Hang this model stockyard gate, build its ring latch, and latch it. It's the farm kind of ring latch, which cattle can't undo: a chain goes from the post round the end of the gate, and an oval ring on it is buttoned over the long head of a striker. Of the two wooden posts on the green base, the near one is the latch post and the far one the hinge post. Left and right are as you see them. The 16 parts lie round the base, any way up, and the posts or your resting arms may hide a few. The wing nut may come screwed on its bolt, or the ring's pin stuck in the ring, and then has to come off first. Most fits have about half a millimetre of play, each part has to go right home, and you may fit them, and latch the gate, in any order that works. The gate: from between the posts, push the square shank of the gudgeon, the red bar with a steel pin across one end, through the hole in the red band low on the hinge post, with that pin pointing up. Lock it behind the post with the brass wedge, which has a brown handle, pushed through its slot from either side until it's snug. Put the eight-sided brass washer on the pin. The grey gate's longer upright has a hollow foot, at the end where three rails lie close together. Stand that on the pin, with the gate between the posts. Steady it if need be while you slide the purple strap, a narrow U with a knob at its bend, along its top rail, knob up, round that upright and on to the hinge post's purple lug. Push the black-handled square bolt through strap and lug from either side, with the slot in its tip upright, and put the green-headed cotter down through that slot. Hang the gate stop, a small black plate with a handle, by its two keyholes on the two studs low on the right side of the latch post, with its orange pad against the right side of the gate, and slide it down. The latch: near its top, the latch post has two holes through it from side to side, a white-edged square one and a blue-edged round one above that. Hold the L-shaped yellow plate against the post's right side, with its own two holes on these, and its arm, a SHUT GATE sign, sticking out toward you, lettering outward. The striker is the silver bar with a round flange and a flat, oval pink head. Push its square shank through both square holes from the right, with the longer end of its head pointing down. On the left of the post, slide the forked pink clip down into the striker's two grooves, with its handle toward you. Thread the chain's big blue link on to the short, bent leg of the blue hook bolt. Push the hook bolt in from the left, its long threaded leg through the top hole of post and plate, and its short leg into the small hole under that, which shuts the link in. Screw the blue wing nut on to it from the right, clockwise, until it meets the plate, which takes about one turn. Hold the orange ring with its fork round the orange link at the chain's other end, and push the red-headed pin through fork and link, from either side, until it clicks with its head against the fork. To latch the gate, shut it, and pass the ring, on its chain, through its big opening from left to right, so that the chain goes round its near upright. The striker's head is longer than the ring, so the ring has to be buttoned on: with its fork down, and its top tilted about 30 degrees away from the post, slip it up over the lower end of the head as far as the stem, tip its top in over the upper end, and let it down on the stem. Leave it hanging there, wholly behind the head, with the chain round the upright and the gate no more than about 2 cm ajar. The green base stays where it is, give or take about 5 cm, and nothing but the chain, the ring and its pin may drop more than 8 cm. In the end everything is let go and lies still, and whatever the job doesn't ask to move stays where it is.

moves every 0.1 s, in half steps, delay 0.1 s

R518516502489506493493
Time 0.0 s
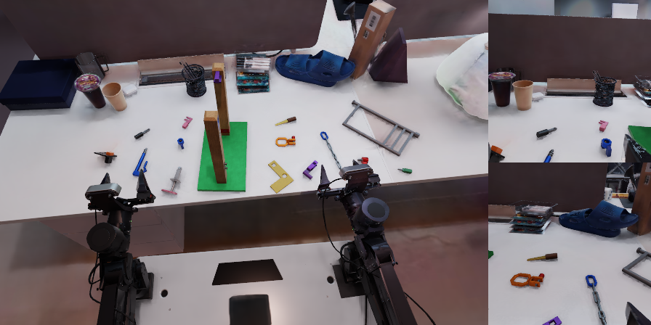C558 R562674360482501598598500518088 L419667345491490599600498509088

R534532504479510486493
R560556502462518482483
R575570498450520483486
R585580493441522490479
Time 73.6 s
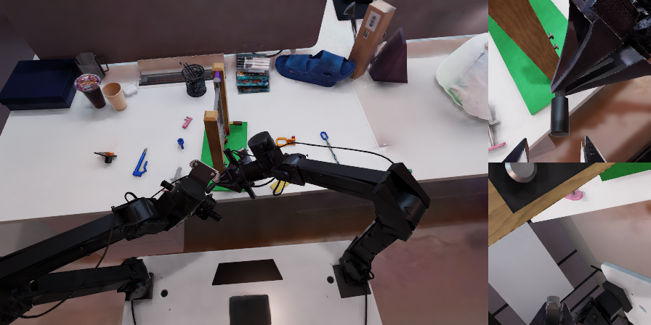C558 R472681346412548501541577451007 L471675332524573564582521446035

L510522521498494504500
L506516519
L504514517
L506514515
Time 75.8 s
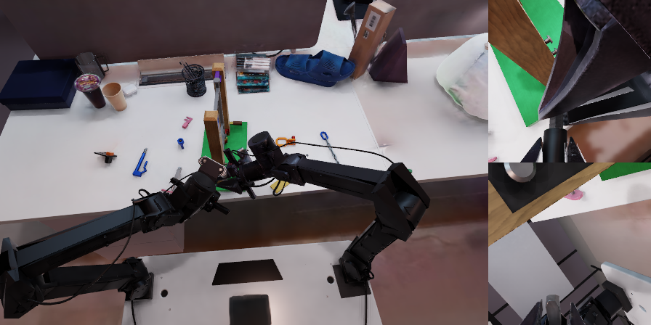C558 R472681346412548501542577451017 L474682339520574564583521449015

R512492499
R522488500
R532484501
R536488498
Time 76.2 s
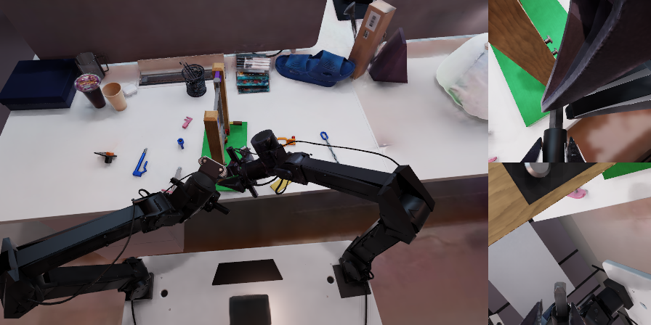C558 R474679346412548502541577451017 L474682339520574564583521449014

R530490497
R525494497
R515500496
R508504497
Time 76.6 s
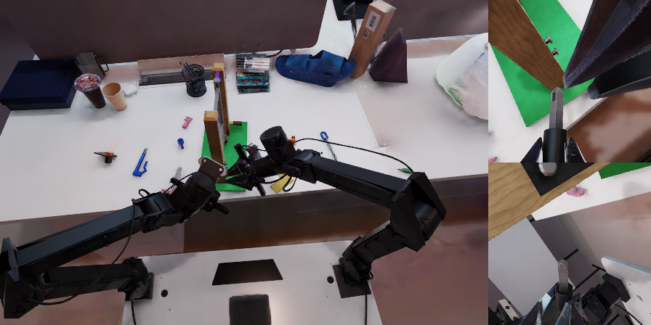C558 R479676346412548502541577451017 L474682339520574564583521449014

R504506496
R502504498
R502504498
R502504498
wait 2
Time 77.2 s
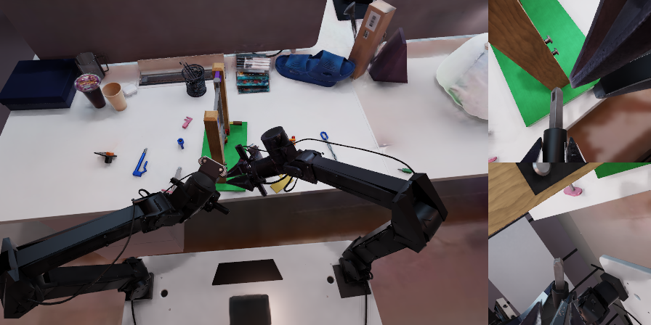C558 R480677346412548501541577451017 L474682339520574564583521449014

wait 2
R521506510514498498500 L475482503496506502490
R542510523528498497500 L449466507494510503490
R574520538551494491500 L430432499492524503490
R596530546568492489500 L421412489491538505490
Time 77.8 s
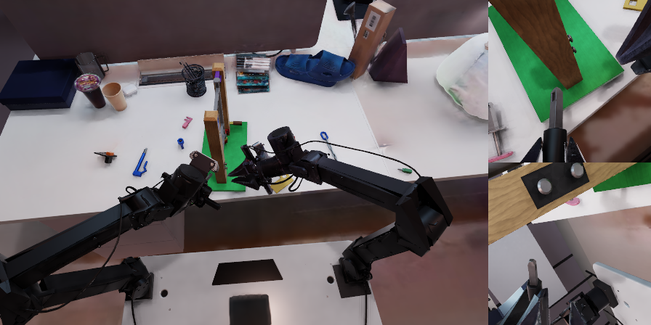C558 R486678348413549506543581461017 L467677340521575562582520447014

R608538548576488482506 L437390489500552504490
R608540544579486478506 L461384490506564503490
R609542538579482472507 L493380513516572500490
R609546532578482470500 L510382535524574499490
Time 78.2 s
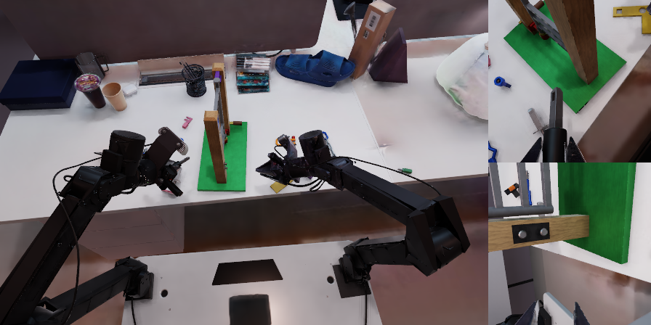C558 R507685357418552525554584502022 L454654342537574556565523428014

R608548526576480464505 L521396567532570497490
R608548522574480462500 L523406587538568498490
R607548515571478457500 L521430609541562496490
R605548511569476455500 L517448619541558494490
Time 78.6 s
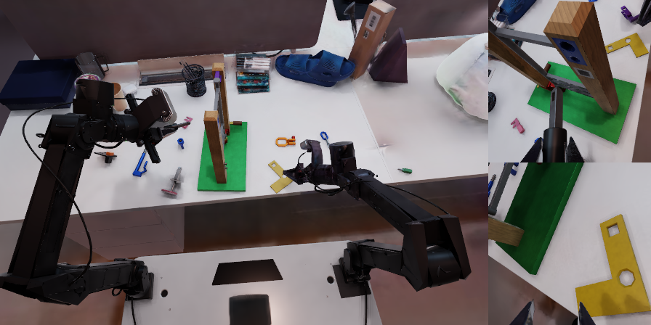C558 R529695362427554542568560541027 L454635360558563551533539414014

R594544504561478454505 L515474626539552494490
R585538499555478456505 L514490628541550492490
R563528495544482464500 L512510618539544492490
R549522495535484472500 L511522608537540490490
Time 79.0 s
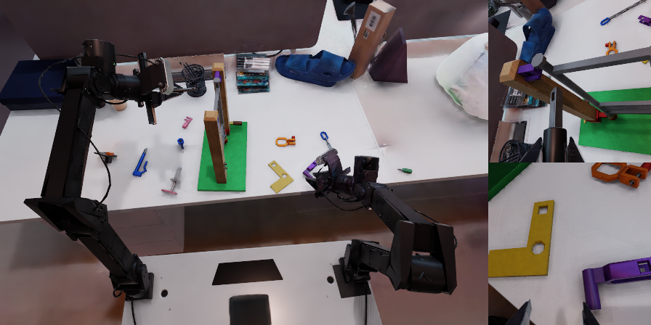C558 R548704362437556554574521564032 L455634388574551545509558419014

R531514495524488480500 L511524582531532491490
R521510496516492486500 L512522562525526491490
R508506497507494495500 L510510537519520492490
L510502521513516491490
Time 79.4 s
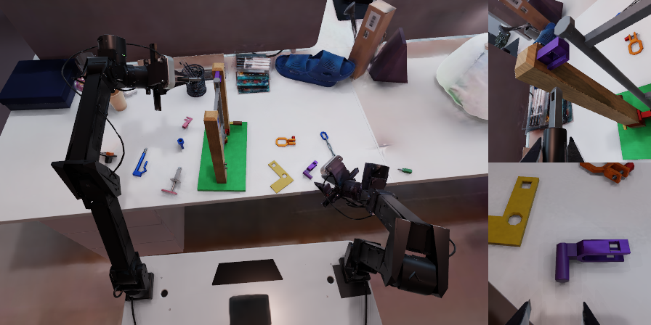C558 R554707361441556558572502570032 L456641406582542540498570429014

L508494505507510493490
L507488495505508494490
L507486493503506494490
L507488491501506494490
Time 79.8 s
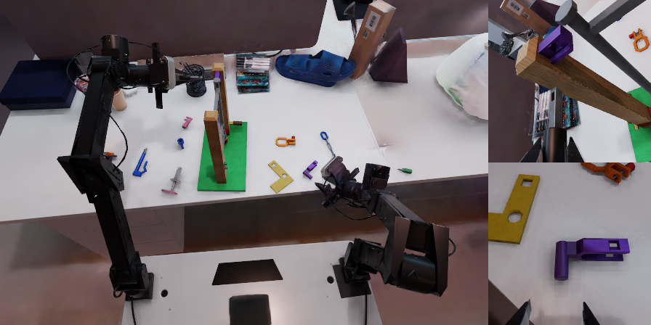C558 R554708361441556558571502571032 L456642409583540539496573432014

L507490491499504494490
L507490491499504494490
L505492492500504496490
L503494494
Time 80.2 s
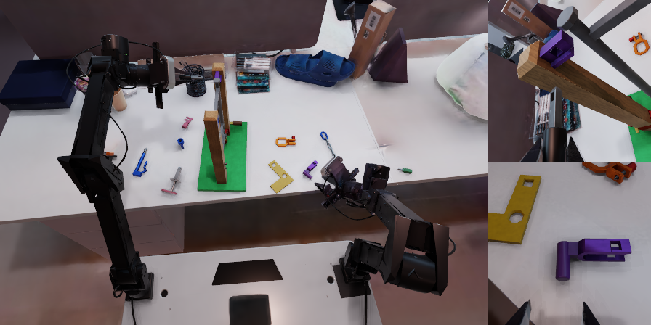C558 R554708361440555558570502571032 L457642409584539537497573432014

L502496496
hold
hold
R488512515502502498500
R475526527
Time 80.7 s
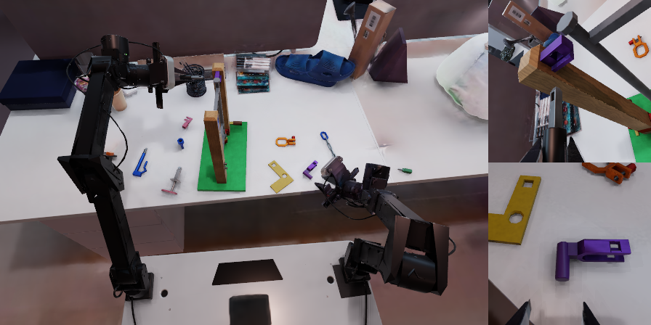C558 R553708362440555558570502571032 L457642408585538537497573432014

R478528532
R485524531502506498500
R487518525
R490514519
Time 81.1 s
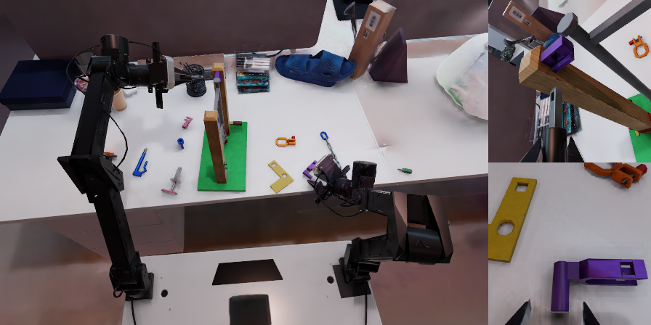C558 R549712366440555558570502571032 L457641408585538537497573432014

R497510512500504498494
R501506506500502498494
R502504504500502498470
R502502502500502498473
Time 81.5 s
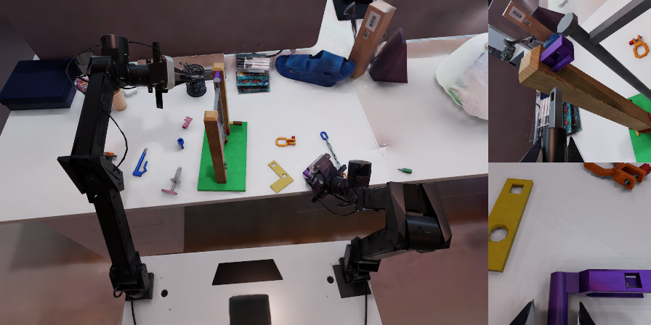C558 R547714368440555558570502571020 L457641408585538537497573432014

R504502502500502498487
R504502500500502498489
R502502500500502498489
R502502500500502498489
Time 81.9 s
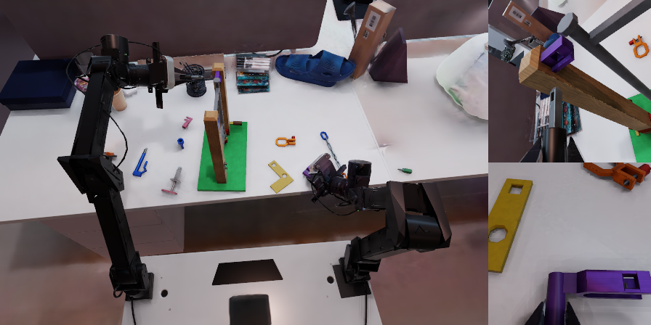C558 R547714368440555558570501571012 L457641408585538537497573432014

R509484493
R516464486
R514464483
R506474483
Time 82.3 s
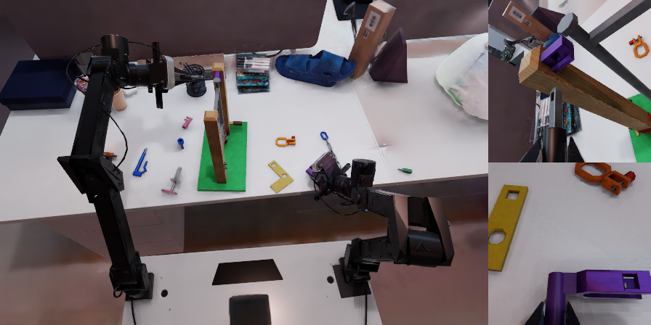C558 R550709368442555561572500569012 L457641408585538537497573432015

R501488486
R497494492
R496498496
R496498498
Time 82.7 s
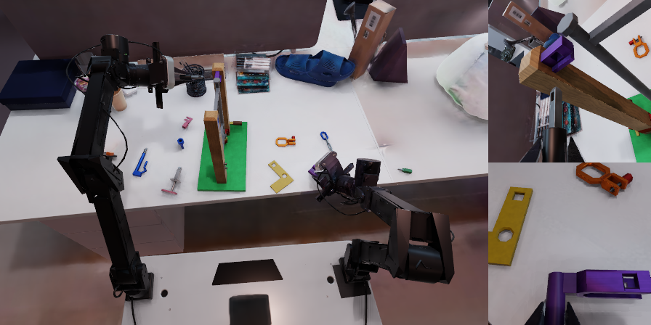C558 R551707366442556560572501569012 L457641408585538537497573432015

R496498500
R496498500
R496498500
hold
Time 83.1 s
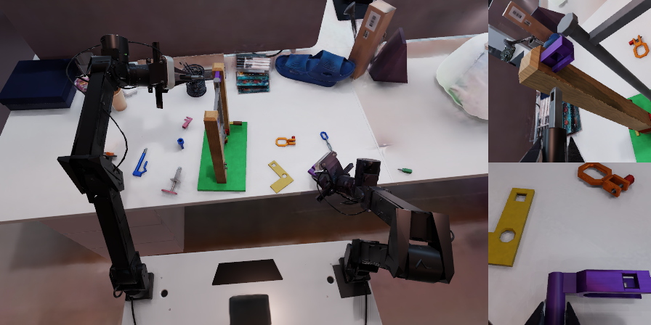C558 R550707366441555559571501570012 L457641408585538537497573432015

hold
hold
R501500510483500486490
R504502521467500474490
R510510515454500457490
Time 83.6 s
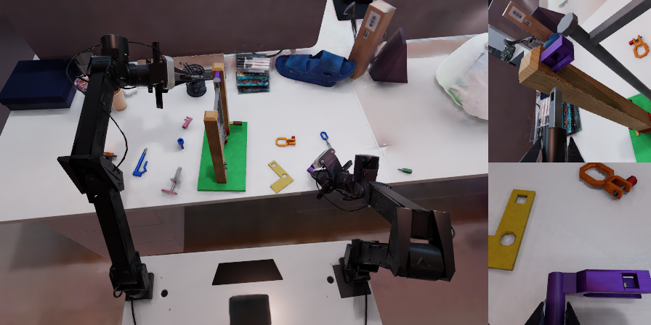C558 R550706368443560555570502571012 L457641408585538537497573432015

R514520498445498448490
R518518482444492442490
R523514470446488438490
R528508465451482434490
